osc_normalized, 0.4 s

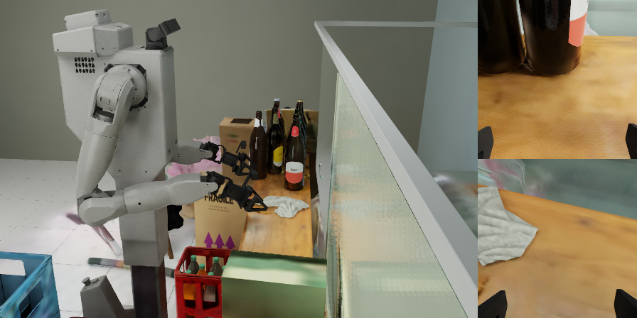R 503 -116 89, 84 24 -48, 28 -96 2, 71. L 440 250 86, 92 2 -38, 3 -100 0, 89. Camera 594 -1748 867, -10 93 -34, 99 11 0

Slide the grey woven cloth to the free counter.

[0.146, 0.320, -0.012, -0.026, 0.077, 0.195, -0.35, 0.000, 0.000, 0.000, 0.000, 0.000, 0.000, -0.98]
